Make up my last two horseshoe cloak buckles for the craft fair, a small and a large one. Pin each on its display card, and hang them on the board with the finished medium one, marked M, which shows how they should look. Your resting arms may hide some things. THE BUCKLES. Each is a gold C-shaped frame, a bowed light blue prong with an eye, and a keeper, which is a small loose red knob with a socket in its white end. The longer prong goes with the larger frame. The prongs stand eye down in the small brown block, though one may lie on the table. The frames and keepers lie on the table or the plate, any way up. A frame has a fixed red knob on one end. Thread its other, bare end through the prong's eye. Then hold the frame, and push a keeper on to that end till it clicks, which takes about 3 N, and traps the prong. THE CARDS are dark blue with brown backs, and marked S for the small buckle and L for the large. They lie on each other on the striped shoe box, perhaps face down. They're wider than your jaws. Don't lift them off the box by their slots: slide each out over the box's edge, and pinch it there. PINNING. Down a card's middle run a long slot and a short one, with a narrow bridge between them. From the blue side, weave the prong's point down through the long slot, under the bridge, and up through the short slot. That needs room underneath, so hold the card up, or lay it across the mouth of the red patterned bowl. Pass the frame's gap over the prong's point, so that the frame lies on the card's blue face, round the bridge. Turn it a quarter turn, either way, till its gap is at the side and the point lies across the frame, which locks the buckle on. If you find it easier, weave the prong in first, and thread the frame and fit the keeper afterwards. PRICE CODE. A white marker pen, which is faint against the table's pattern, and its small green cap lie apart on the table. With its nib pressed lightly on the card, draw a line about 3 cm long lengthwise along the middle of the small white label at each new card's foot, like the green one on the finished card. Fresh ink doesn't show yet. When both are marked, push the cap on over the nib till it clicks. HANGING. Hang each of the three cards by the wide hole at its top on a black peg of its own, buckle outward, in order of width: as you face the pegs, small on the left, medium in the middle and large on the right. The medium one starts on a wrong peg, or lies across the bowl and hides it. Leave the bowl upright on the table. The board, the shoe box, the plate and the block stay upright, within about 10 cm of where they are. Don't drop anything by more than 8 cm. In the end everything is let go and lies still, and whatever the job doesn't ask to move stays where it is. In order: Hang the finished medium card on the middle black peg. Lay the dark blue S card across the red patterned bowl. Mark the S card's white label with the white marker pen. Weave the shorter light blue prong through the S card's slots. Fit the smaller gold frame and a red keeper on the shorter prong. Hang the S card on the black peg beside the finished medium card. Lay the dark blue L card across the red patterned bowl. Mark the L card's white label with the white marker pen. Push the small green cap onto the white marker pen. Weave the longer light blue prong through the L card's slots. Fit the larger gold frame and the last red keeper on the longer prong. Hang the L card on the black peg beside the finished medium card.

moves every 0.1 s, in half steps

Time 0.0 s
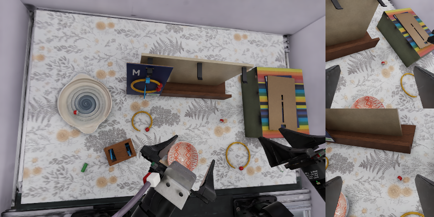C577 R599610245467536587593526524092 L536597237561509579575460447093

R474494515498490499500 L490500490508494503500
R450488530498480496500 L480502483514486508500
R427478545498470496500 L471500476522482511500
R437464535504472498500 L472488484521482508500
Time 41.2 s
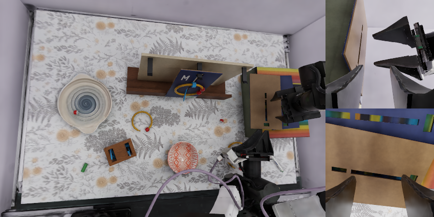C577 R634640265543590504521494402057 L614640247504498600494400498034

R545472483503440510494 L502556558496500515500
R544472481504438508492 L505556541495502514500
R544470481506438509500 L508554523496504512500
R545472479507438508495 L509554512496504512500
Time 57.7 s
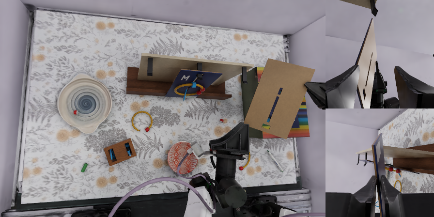C577 R625603281439517577536593508005 L582620251505487599462408490045

L500506500
L500504500
L500504500
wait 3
L492502497
L488502493
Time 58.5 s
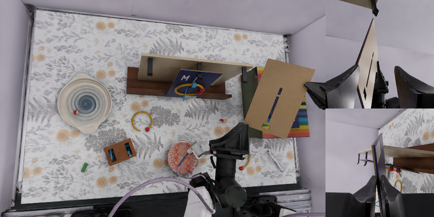C577 R624603280438517577535593508006 L582621251505488599464407491045

L488502493
R503502502 L486496492
R510508510506504492500 L485474494504500485500
R512514514510508487500 L483464492507500478500
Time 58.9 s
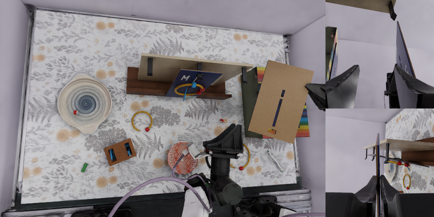C577 R623601279435516574529596506004 L581628251506493600475403494045

R512514514510508487500 L482460491509500474500
R512514514510508487497 L483452492509500472500
R513514512508506489497 L485446494510500470500
R508512509506504492497 L488440496511500468500
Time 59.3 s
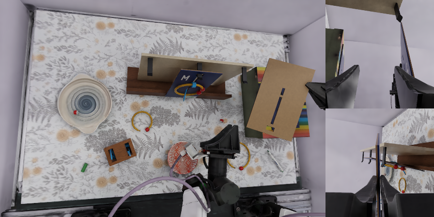C577 R624602280437516576533594508004 L580631250506494600478403496045

R504512505 L489438494512500467500
R500512503 L491436496512500467500
R500512500 L491436496512500467500
R500512500 L490442497510500470500
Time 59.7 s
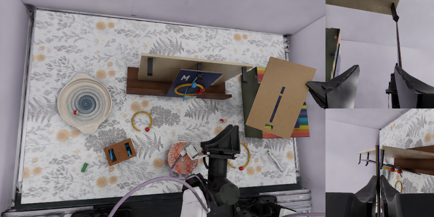C577 R624602281438515577536593510004 L579630250506493600475403494045

R500512497 L491448496509500472500
R498508499 L492454497508500476500
R498506499 L494460498506500482500
L496468499505500486500
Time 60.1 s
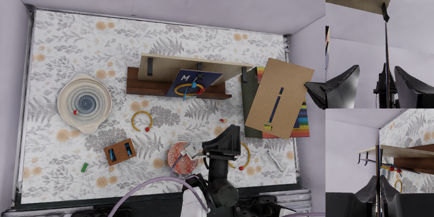C577 R624603281438516577535593509004 L579626250506490599467406492045

L497476500503500492500
L498484499
L500492500
hold
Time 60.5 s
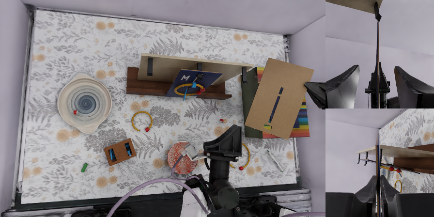C577 R624603281438516577535593509004 L578623249505488599464407491045

hold
L502504501
L504504501
L503504500
L502504501
L502506501
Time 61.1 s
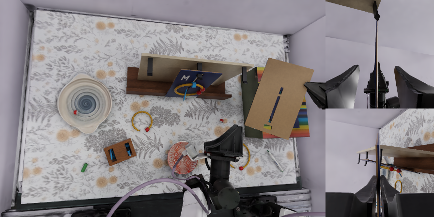C577 R624603281438516577535593509004 L578623250505488599463407491045

L502508501
L503506500
L502506501
L502506501
L500504500
hold
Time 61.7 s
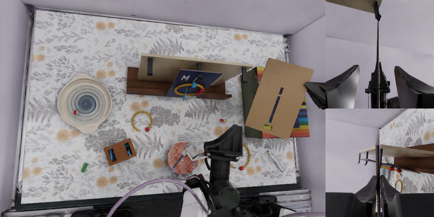C577 R624603281438516577535593509004 L578623250505488599464407491045

hold
L512498507
L524490515
L534486518499500502488
L536496519498500503488
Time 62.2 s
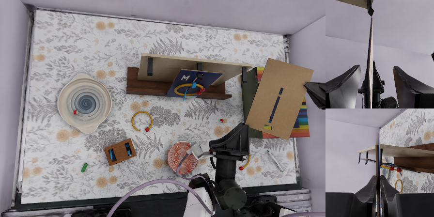C577 R624603280438516576535593509004 L582618251505487599461408490038

L532512517497500508491
L523526512496500509500
L520528510496500509488
L519528511496500509488
